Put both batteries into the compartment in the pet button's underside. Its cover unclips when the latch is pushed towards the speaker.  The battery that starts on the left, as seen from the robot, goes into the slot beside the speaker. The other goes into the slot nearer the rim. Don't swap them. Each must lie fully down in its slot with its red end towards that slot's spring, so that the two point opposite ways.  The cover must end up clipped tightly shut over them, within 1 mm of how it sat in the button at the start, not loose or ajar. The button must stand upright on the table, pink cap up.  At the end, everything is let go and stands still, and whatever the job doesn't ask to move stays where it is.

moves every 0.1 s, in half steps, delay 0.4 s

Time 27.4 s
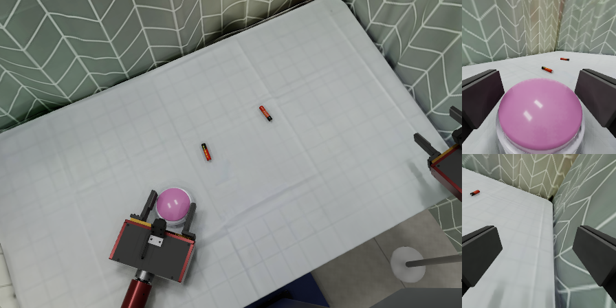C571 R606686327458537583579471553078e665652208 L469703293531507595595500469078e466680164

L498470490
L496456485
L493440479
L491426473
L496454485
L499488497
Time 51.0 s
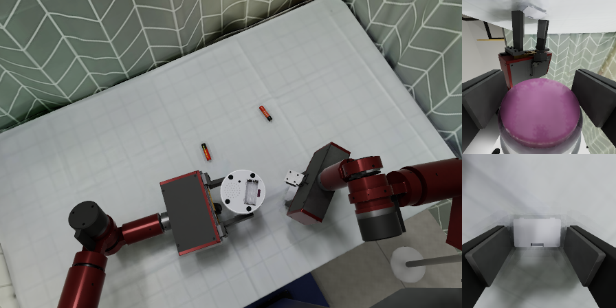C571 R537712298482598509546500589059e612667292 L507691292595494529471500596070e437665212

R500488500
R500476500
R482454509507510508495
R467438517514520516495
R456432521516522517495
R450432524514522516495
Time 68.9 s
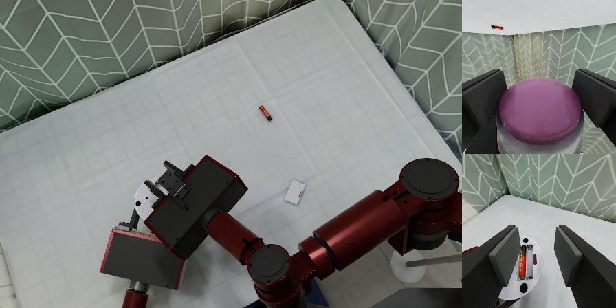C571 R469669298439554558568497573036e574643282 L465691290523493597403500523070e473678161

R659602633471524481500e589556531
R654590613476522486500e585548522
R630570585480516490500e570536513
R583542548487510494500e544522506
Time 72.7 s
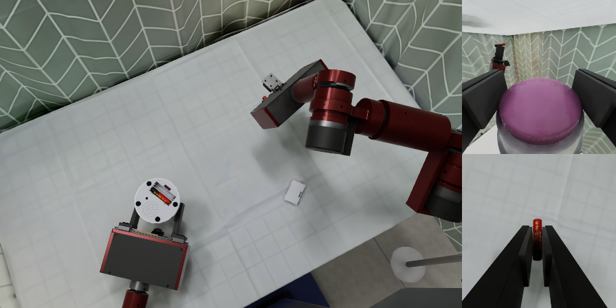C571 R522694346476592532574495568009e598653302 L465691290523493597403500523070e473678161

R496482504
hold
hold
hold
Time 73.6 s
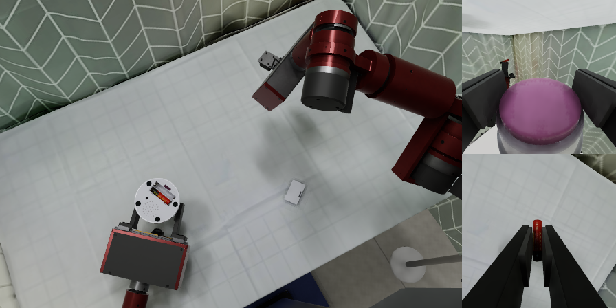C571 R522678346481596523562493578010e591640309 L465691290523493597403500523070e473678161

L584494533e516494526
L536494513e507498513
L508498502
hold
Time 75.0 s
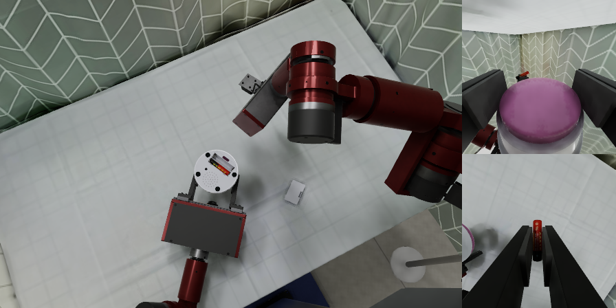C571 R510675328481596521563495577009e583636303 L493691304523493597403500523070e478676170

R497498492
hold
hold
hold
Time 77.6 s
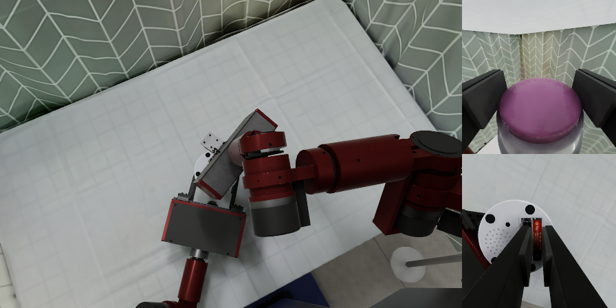C571 R495679306481595524562493578013e572634291 L493691304523493597403500523070e478676170

hold
hold
R504486496
R506474492
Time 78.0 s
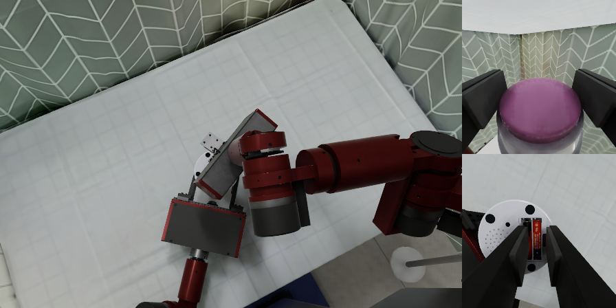C571 R495679306481595524562493578018e572634291 L493691304523493597403500523070e478676170

R524464492498492504540e513516509
R543458490497484505540e529532519
R550460489495484506528
R551460492495484506508
R551460492495484506500
R551458492497484505500
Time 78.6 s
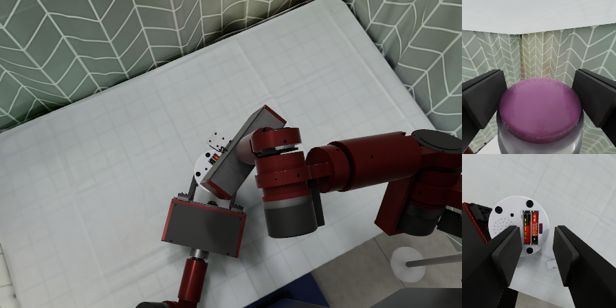C571 R499673305479595523559494581044e574635292 L493691304523493597403500523070e478676170

R529476496498490504500
R506494501e501508494
Re498506490
hold
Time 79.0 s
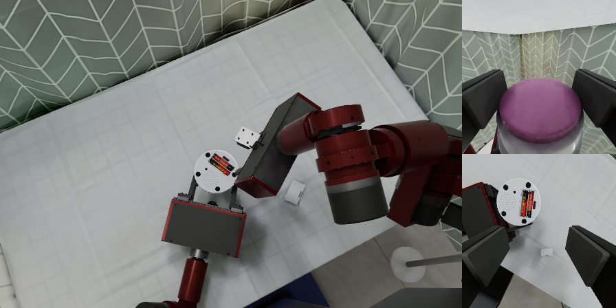C571 R510664302473595516548499588062e580640297 L493691304523493597403500523070e478676170

hold
hold
L505500503502504501490e496502504
L522496504504514502490e487504513
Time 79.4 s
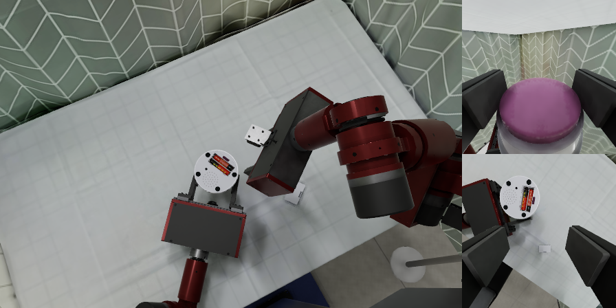C571 R513662302471595515546500589062e581641297 L493691304523493597403500523070e478676170

L539492506506524501490e476506526
L554492505508534502490e463508538
L558496500510542503490e453506550
L555498492510550503490e447502561
L547502483505554503490e443498565
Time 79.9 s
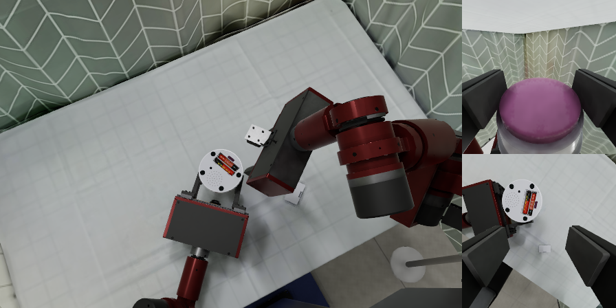C571 R513662302471595515546500589062e581641297 L496690304530491595405499530070e476677173

L535504475502554505490e438492565
L519506467499552506490e437488567
L503508463496550504490e440482566
L488506462494546504490e444478562
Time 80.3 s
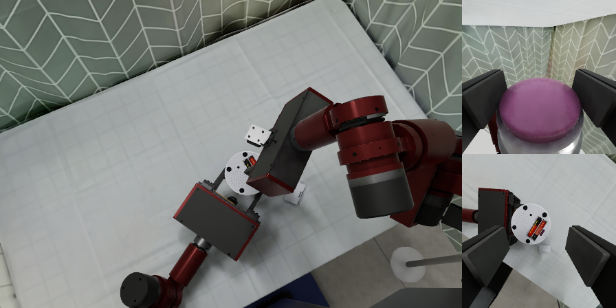C571 R513662302471595515546500589062e581641297 L510689302561486578421496561070e466678183

L477500466494538504490e451476554
L474496471494530504490e459478542
L478496478494522504490e470482532
L486498488496514503490e481488520
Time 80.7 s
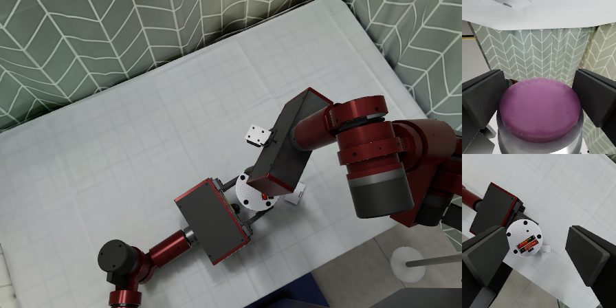C571 R513662302471595515546500589062e581641297 L514691293587489548451497587070e454675196

L493498496e493494510
hold
hold
hold
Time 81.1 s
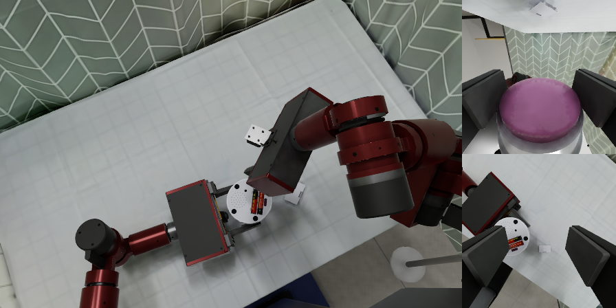C571 R513662302471595515546500589062e581641297 L510691287595493530470500595070e447671204

hold
R504508506502502501500e509506504
R511532519504506504500e532520516
R525566530508508506500e563538530
R546600530510506503500e590550534
R566626511505502498500e607554531
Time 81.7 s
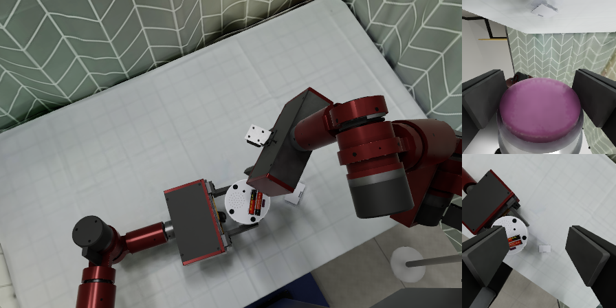C571 R513662302471594515546500589062e583642298 L509691287596493528472500596070e446670205

R581640485500498496500e618552523
R590636463495496493500e612544514
R586612454491496491500e594532505
R562572466492496494500e560518501
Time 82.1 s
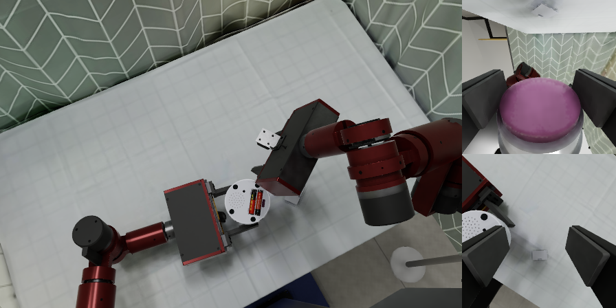C571 R518678306467592521549498587062e596649303 L509691287596493528472500596070e446670205

R527530487e527506500
R507506499
hold
hold
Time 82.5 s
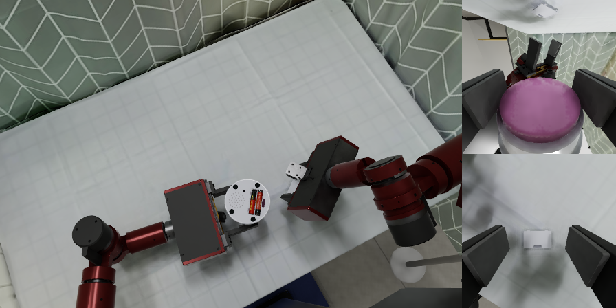C571 R534702299470594516546500589062e615657306 L509691287596493528472500596070e446670205

hold
R500512500
R498524499
R500528500
R502528501
R502528501
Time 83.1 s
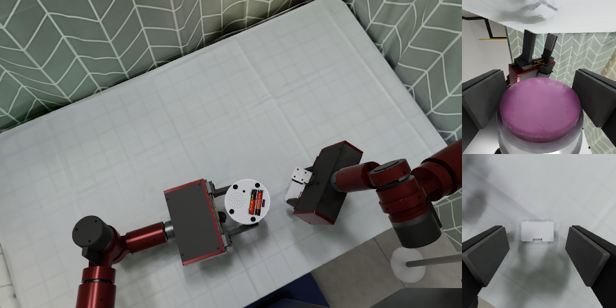C571 R536705298471594515546500589062e618658306 L509691287596493528472500596070e446670205

R502522501
R502514501
R500508500
R501506498
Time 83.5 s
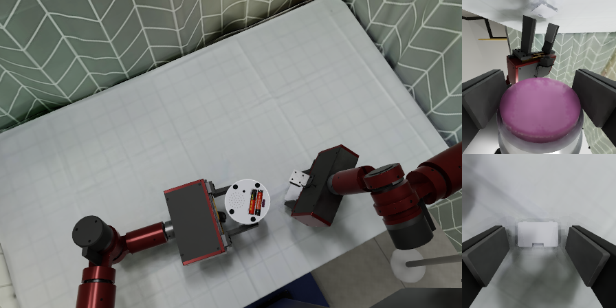C571 R536710298470594515546500589062e620660305 L509691287596493528472500596070e446670205

R500504500500500500495
R500502500500500500495
R500500500500500500495
R500500500500500500495
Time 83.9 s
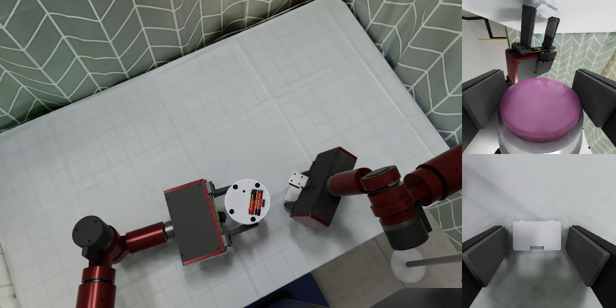C571 R536713298471594515546500589062e620660304 L509691287596493528472500596070e446670205

R500500500501500498495
R500500500501500498495
R500500500500500500495
R500500500500500500495
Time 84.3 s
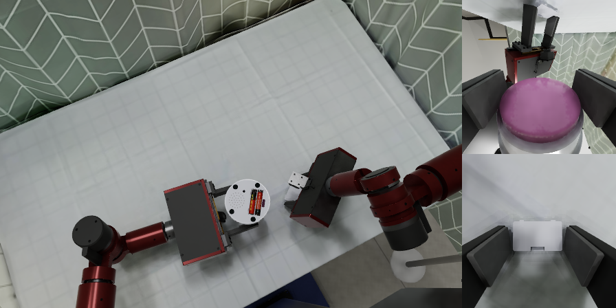C571 R536713298471594515546500589055e620660304 L509691287596493528472500596070e446670205

R500500500500500500495
R500500500500500500495
R500500500500500500495
R500490500500500500507
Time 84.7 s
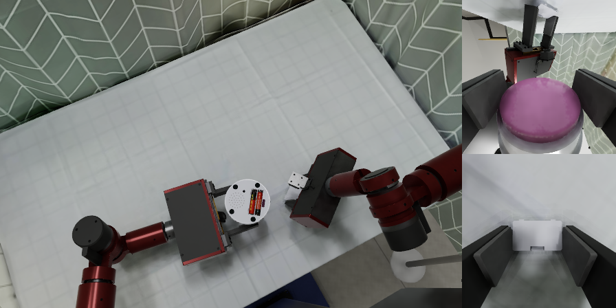C571 R536713298471595515546500589050e620660304 L509691287596493528472500596070e446670205

R500480500
R499454502500492496500
R500432500498484490500
R495420502497482492500e459468520
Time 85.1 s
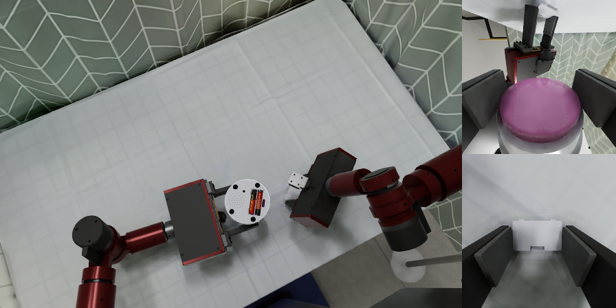C571 R536713298471595515546500589049e620660304 L509691287596493528472500596070e446670205

R493420501497482492500e454470515
R494422499498484490500
R495422502500484491500
R495422502500482491500
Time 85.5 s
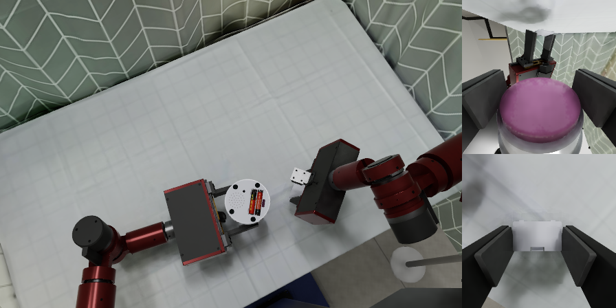C571 R537702298476596512539498592049e615656308 L509691287596493528472500596070e446670205

R496422500498482490500e446468500
R496422500498482490500e443472489
R494422495496482489500
R494454499500490496500
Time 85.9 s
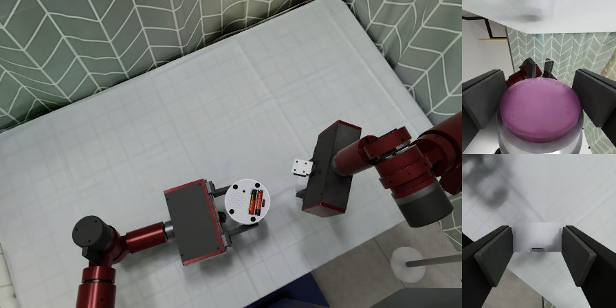C571 R537686298483598508527497596049e606648311 L509691287596493528472500596070e446670205

R493484501e489498495
R498500499e496508494
hold
hold
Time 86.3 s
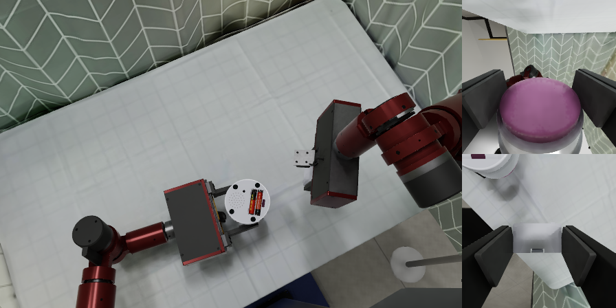C571 R537672298490599504515497599049e596641311 L509691287596493528472500596070e446670205

hold
R487500494e488500492
R453502478497500501500e460500469
R419504457e432498444
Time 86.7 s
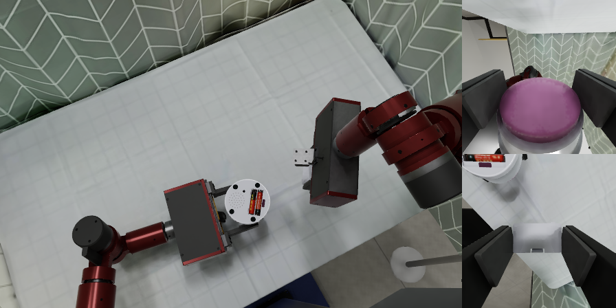C571 R537671298489599505515497599049e594640310 L509691287596493528472500596070e446670205

R408504438e421494425
R420504437e430492425
R448502452e455494446
R480500477e480496477
R496500494
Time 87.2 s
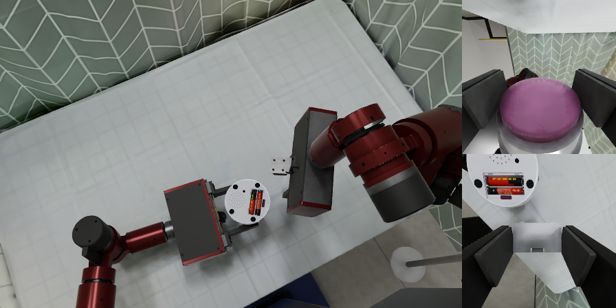C571 R525671292489599504515497599049e586640303 L509691287596493528472500596070e446670205

hold
hold
hold
R495510502502502501500
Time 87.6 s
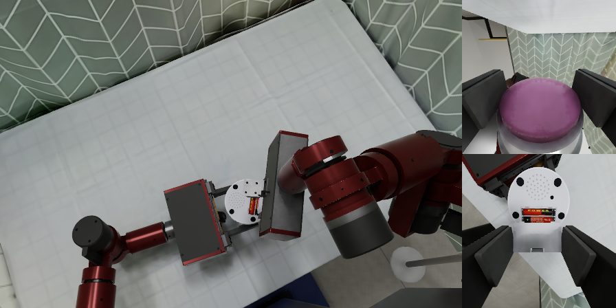C571 R516672285489599504515498599049e577639294 L509691287596493528472500596070e446670205

R489520504
R492524503
R495518502
R495516502
R492516503
R495514502
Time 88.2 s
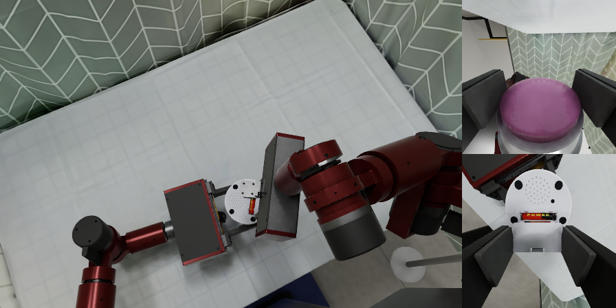C571 R514674285488599505515497599049e578640293 L509691287596493528472500596070e446670205

R497510501
R497508501
R496506503
R497504501
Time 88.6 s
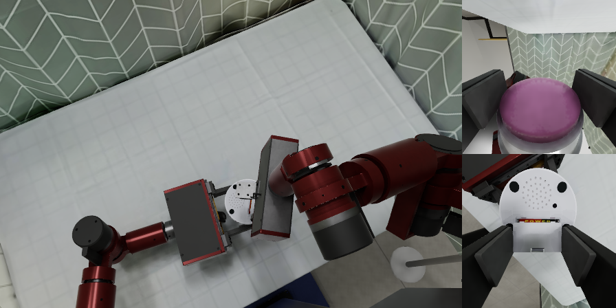C571 R513678285488599505515497599049e578641293 L509691287596493528472500596070e446670205

R497502501
R497502501
hold
hold
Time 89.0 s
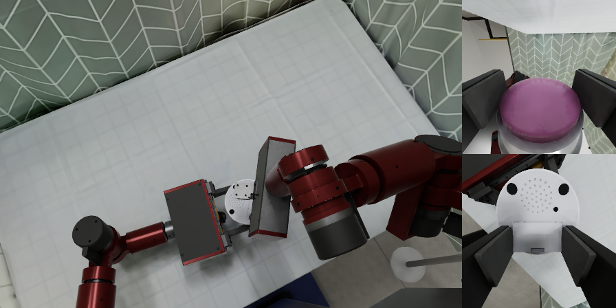C571 R512679286488599505515497599049e578641292 L509691287596493528472500596070e446670205

R500500500500502500514
R500500500500502500511
hold
hold
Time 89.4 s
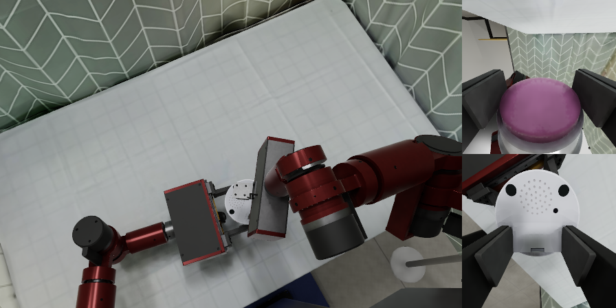C571 R512680286489599505516497599049e578641292 L509691287596493528472500596070e446670205

hold
hold
hold
R498490499
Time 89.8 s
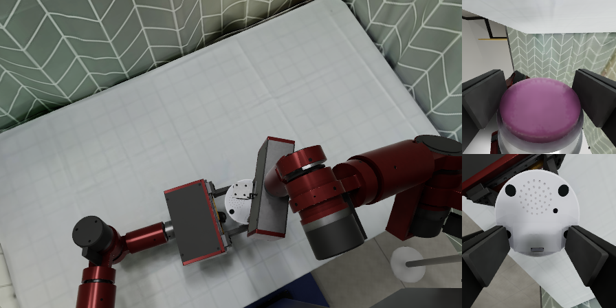C571 R512679286489599505516497599060e578641292 L509691287596493528472500596070e446670205

R498480499
R493474501
R490472502
R495482502
R498494499
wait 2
